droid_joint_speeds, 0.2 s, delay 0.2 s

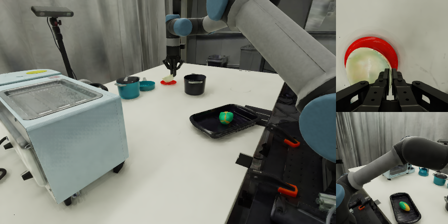R joints -215 -30 42 -102 -90 43, 774 -374 66, 0 1 -100, -98 -22 0, 4. Camera 187 496 348, 52 -72 -45, -82 -58 -3

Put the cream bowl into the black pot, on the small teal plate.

[-0.09, -0.68, 0.96, -0.28, 0.00, -0.09, 0.99]
